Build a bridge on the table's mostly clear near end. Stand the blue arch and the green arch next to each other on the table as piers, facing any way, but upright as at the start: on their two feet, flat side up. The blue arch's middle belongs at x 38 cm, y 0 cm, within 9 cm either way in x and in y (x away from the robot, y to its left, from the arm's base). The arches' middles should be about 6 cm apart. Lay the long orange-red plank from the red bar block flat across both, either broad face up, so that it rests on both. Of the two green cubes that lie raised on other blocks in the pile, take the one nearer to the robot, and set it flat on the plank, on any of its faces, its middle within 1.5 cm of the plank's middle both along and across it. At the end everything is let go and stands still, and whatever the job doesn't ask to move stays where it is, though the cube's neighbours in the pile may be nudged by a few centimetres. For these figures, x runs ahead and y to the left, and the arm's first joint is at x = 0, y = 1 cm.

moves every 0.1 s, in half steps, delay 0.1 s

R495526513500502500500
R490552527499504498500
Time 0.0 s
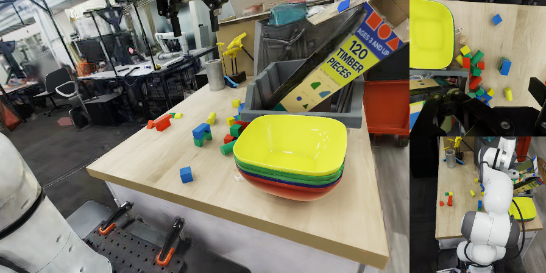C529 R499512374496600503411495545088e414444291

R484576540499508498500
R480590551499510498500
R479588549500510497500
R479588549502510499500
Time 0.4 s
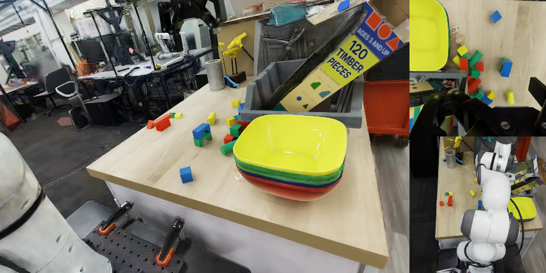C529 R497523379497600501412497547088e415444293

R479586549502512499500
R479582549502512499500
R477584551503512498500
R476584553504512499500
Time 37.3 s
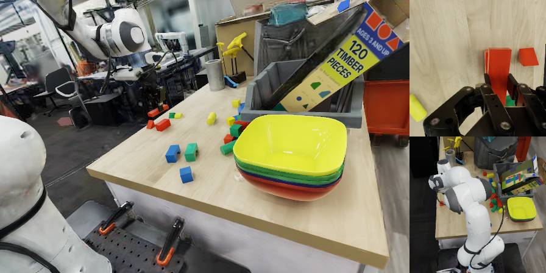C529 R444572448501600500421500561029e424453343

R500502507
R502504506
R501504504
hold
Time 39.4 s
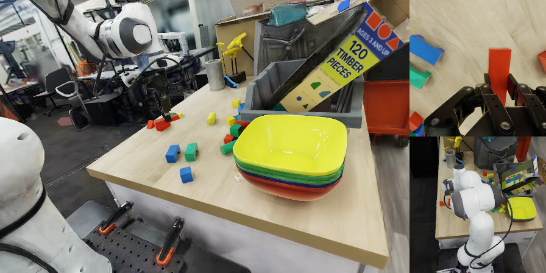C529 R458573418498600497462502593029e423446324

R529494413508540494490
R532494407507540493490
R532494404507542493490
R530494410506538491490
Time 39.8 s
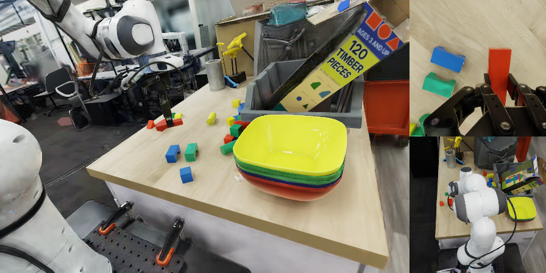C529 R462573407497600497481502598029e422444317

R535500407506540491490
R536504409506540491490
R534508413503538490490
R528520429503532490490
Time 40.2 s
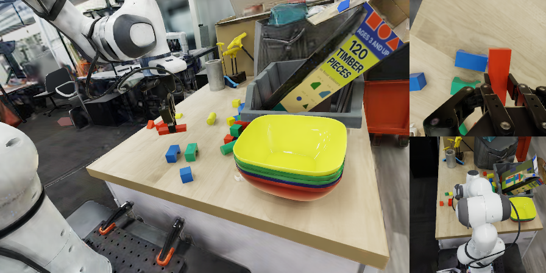C529 R467574395496600498500502600029e421443310

R521528446503524490490
R516534460505518489490
R513532466503514490490
R512528472503512490490
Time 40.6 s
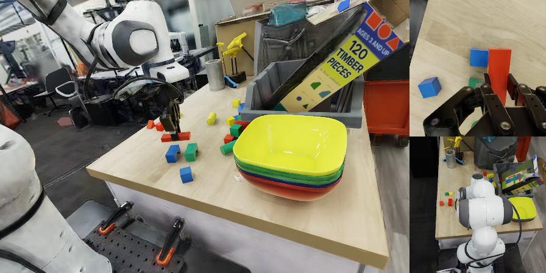C529 R469578389496600499510502600029e421443308

R513526476503510490490
R515524480503510490490
R515524482501508492490
R512526486501506492490
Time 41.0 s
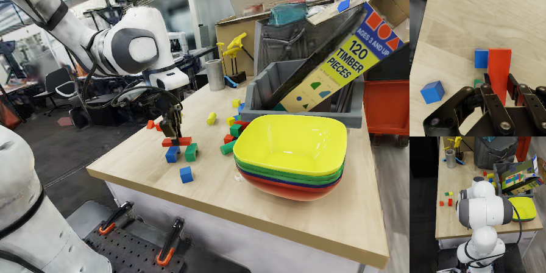C529 R469580388497600499513501599029e421443308

R512524489501504492490
R511520492501504492490
R510514490501502492490
R510510490501502492490
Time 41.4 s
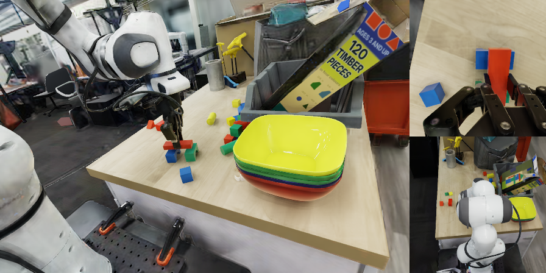C529 R469582387497600499514501599029e422443310

R510508490501502492490
R511506492501502492490
R507506493501502494490
R503504493
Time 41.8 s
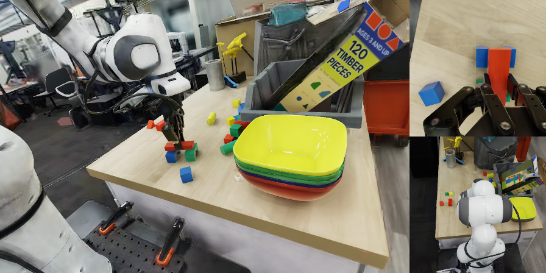C529 R470583387499600499515501599029e422443310

hold
hold
hold
hold
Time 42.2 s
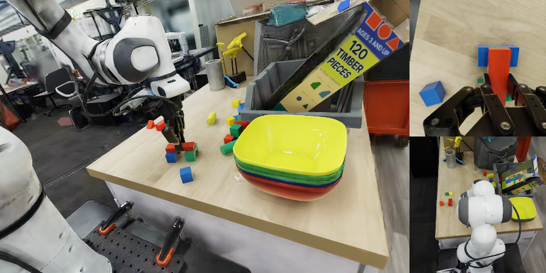C529 R471584386500600500515500599029e422443310

hold
hold
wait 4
R500498500500500500517
R500498500500500500517
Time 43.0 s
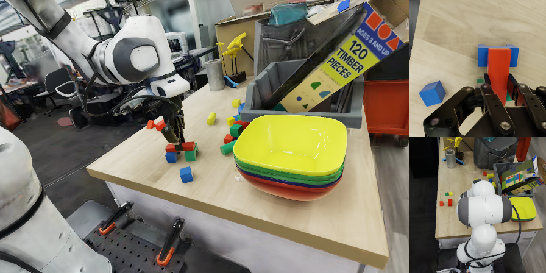C529 R471583386500600500515500599032e422443310

R499498498500500500517
R499500498500500500510
hold
hold
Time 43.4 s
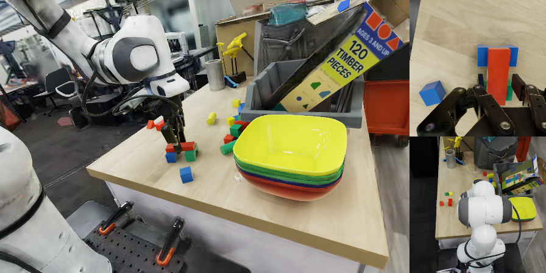C529 R470583386500600500515500599046e421443309

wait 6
R500468500
R500438500
R517410503501490487507
R535392505502482474507
R559406507501476467506
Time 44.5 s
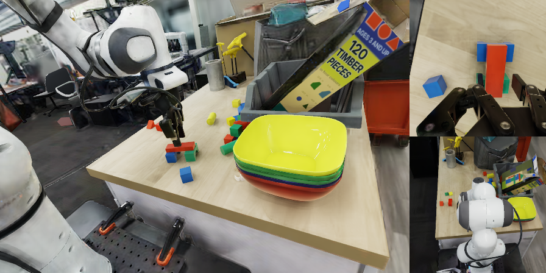C529 R473575387506600501511498599052e418443304

R575430506500474466500
R566458503498478472500
R576480507499478471500
R586492518501474470500
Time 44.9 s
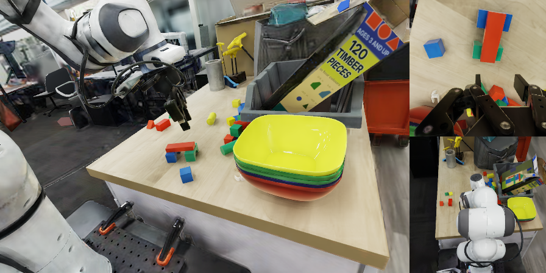C529 R483565387522597503499497600052e414443298

R575498520502478474500
R577510522502478474500
R573516524502478474500
R572520525501478477500
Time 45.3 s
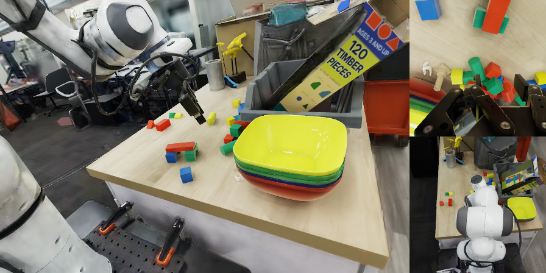C529 R494564388537593508486497599052e414443300

R552520522501484484500
R545524522501488487500
R540522526502488489500
R538522527502488489500
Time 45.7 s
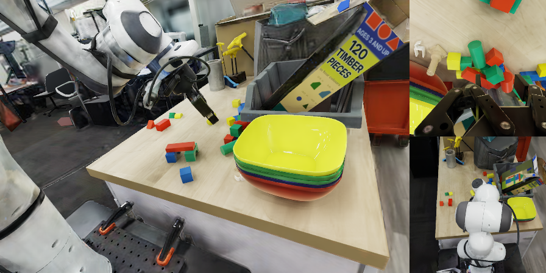C529 R501566388545589511479499598052e417443305

R536522526501490492500
R533522526500492493500
R531520527501492494500
R528520526501492494500
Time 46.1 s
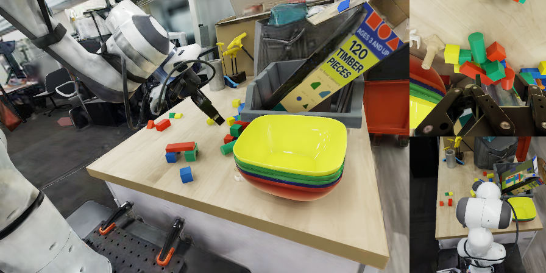C529 R504568389549586513475500597052e420443308

R530520525501492494500
R526518523502494496500
R521514522
R516512523
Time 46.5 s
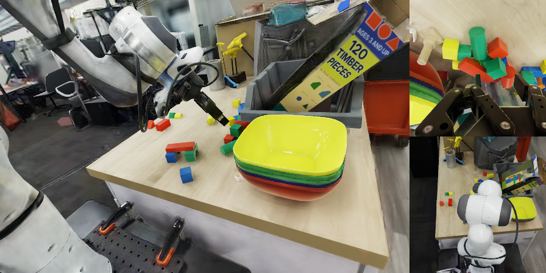C529 R507569389551585514472501596052e422443310

R512510521
R509508520
R509508520
R509508516
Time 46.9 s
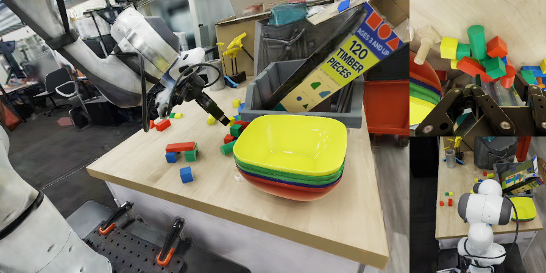C529 R508569391551585515472500596052e423444312

R506506513
R505504507
hold
hold
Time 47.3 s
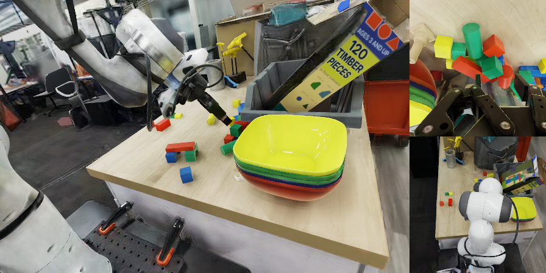C529 R509570392550585515471500596052e425444313

R498498497
R498498497
R498498497
R498498497
R498498497
R498498497
R498498497
R498498497
R498498497
R498498497
R498498497
R498498497
R498498497
R498498497
hold
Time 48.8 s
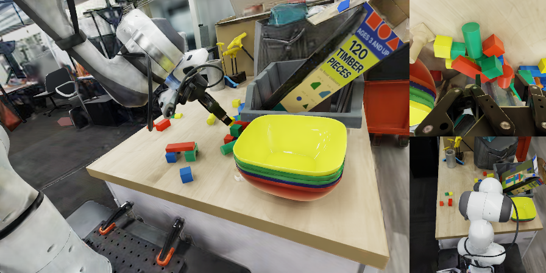C529 R509570392551585515471500596052e425444313

hold
hold
hold
hold
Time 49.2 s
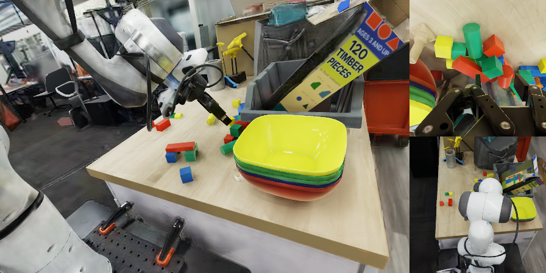C529 R508570392551585515471500596052e425444313

hold
R504506502
R507510503
R510516503500498500500
R513520505
R516524508
R516528513501496502500
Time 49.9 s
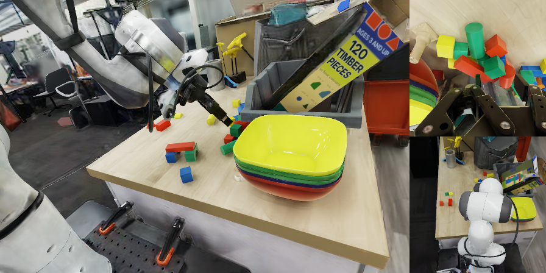C529 R509571391551584515471501596052e426444313

R519528516
R523528518
R524528520
R524528520
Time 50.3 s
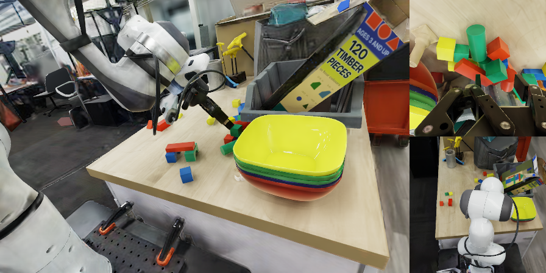C529 R510573391551584516470501595052e428444315

R524528520
R524528520
R525528519
R525528519
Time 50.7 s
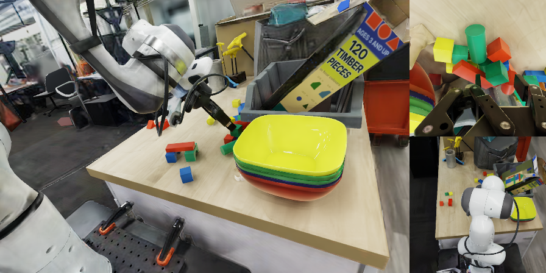C529 R511576392551584516469501595052e431445317

R525530519
R522526517
R522526517
R522526517
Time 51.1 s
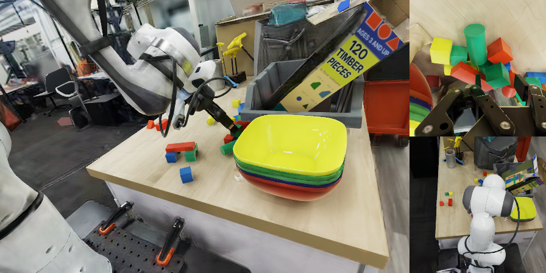C529 R513578392551584516469501595052e433446319

R522524517
R520522515
R518518515
R515514514
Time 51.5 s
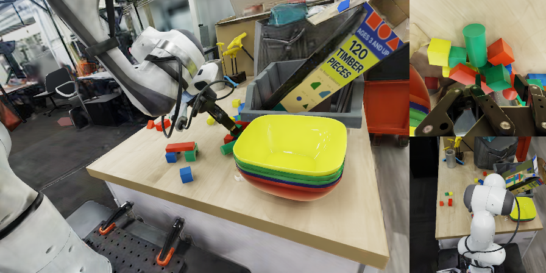C529 R514580393551584516470501595052e435447320

R514512512
R514510512
R514512512
R511512512
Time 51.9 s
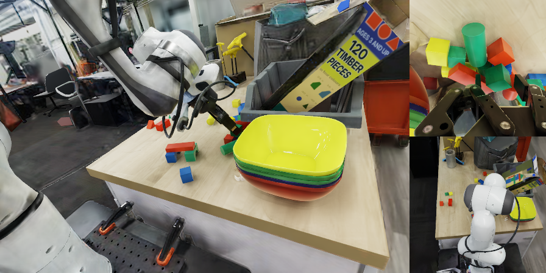C529 R514580393551584516469500595052e436447321

R507510510
R503506508
R501502504
R497498502
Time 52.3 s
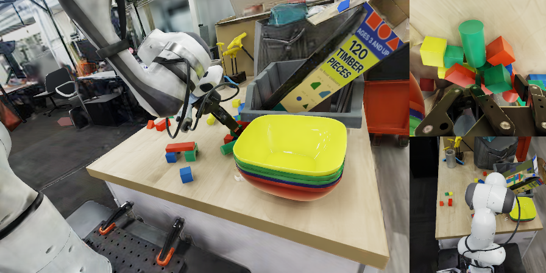C529 R516582394550585517469500595052e438448322

R496496501
R496496501
R496496498
R498494497
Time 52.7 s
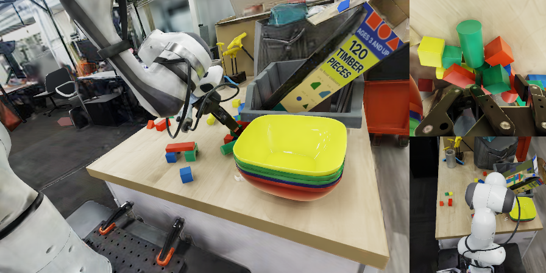C529 R515582395550585517469500595052e438448323

R499494496
R499494496
R499496496
R498496497
R498496497
R498496497
R497498495
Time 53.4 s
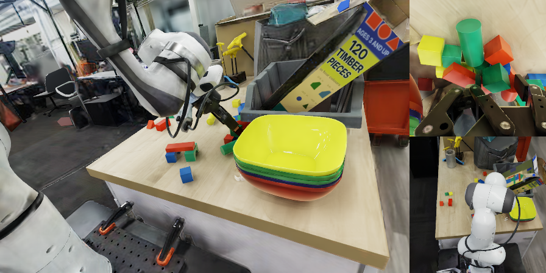C529 R516581395551585517469499595052e438448322

R497500495
R497502495
R498502497
hold
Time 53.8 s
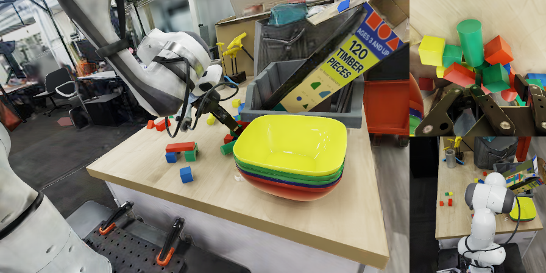C529 R515581394550585517469499595052e438448322

hold
hold
hold
R502500499500500500460
R502500499500500500460
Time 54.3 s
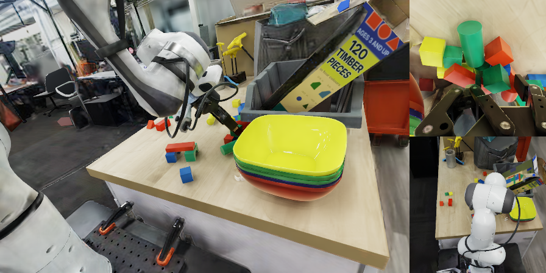C529 R515581394550585517469499595050e438448322

R502500499500500500460
R502500499498500501460
R502500499498500501461
R502500499498500501461
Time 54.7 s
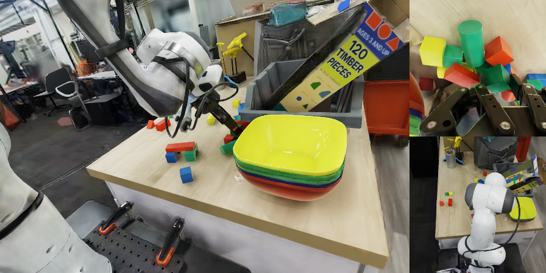C529 R515581394550585517469499595040e438448322

hold
hold
hold
hold
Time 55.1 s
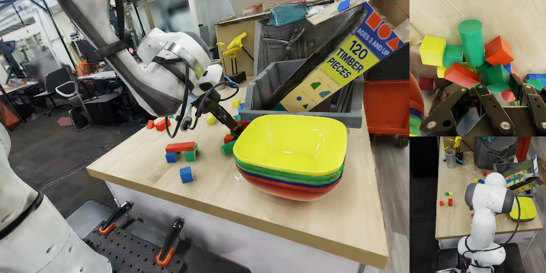C529 R515581394550585517469500595040e437448322

R490478497
R481454494
R469420490
R456394487
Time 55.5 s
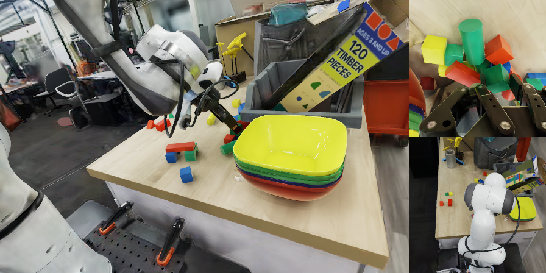C529 R515578394549586516470499595040e434446319

R461412486
R468440486
R479472488
R488492494
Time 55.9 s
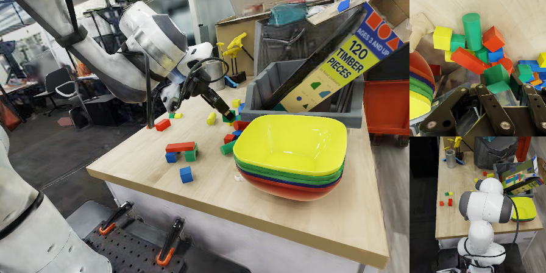C529 R510567392550585517469500595040e425444312

R496500501
R499500506
R500498507
R500498507
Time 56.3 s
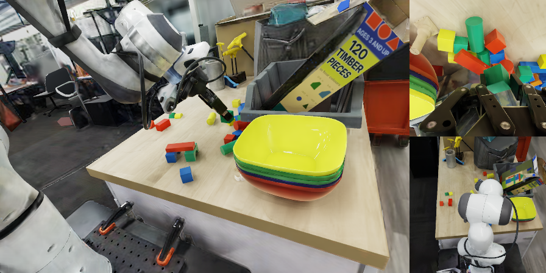C529 R509567392550585516469500595040e423443311

R502498506
R503498505
R505498504
R505498504
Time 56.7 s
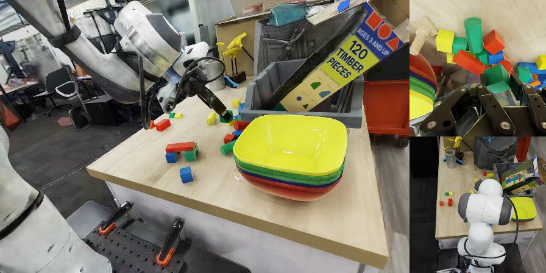C529 R509567392550585516469500595040e423443311

R504498502
R504500502
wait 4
R480502497500516500490
R459502494500532500490
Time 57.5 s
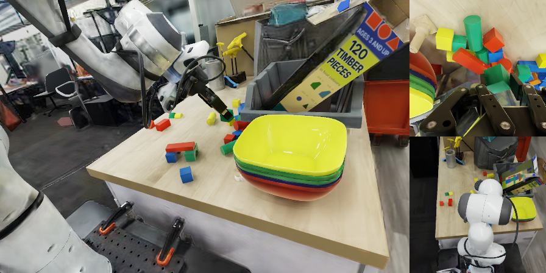C529 R509567392550585515470500595040e422443311

R438500492502546499490
R427494493502552499490
R420490488503554498490
R420490483503554498490
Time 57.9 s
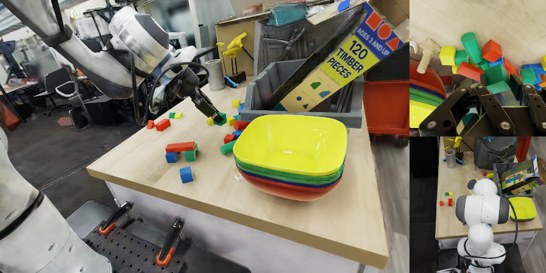C529 R501568392552585502494501600040e419443312

R421490478503554498490
R422492476502556499490
R423494478502556499490
R426492481502556499490
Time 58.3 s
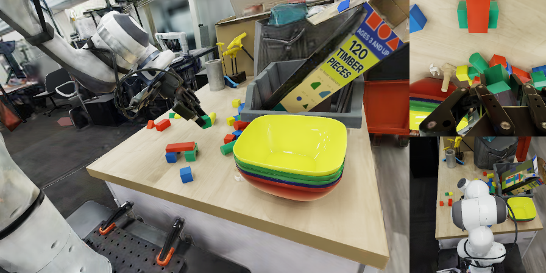C529 R490568389551585487522501598040e415443311

R426494486503556498490
R429498489503556498490
R430508491502556499490
R435516494503552500490
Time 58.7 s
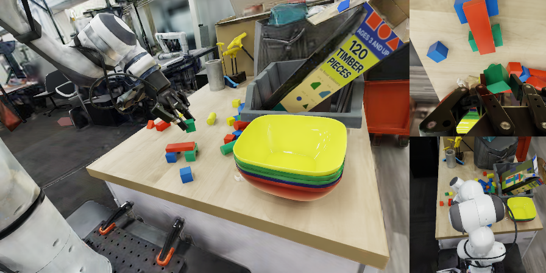C529 R479567387547584474548500588040e414443312

R453518499501540502490
R470528502501530502490
R481532504501522502490
R485536503501518502490
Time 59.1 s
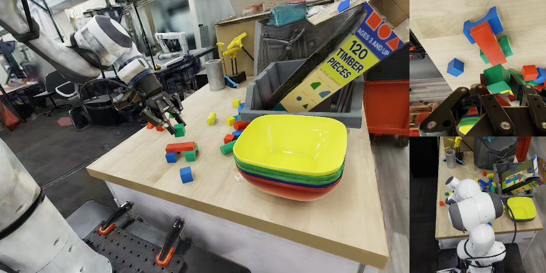C529 R473570386542584467562500579040e415444315

R485534503501516502490
R486528505501514502490
R486524505501512502490
R490522507501508502490
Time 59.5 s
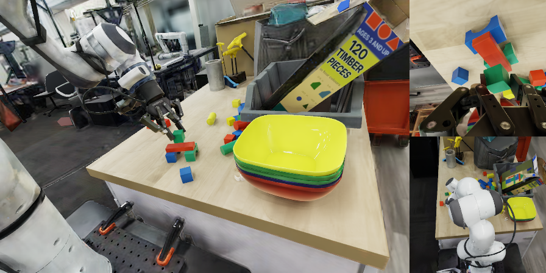C529 R471574385540584465567500575040e417444318

R492522506
R495520506
R497516507
R499510508
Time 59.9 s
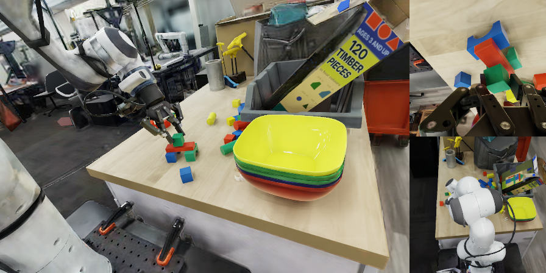C529 R470576385539584463568501573040e419444320

R500506510
R501504509
R501504509
R500504507
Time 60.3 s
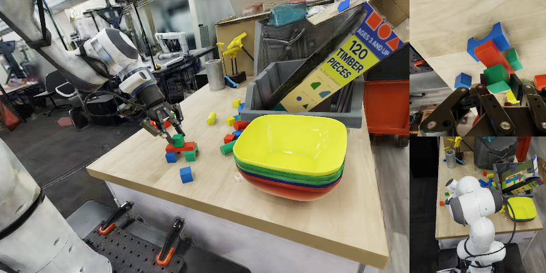C529 R470576385539584463568500573040e419445320

R500504507
R501504504
R502504503
R504502502
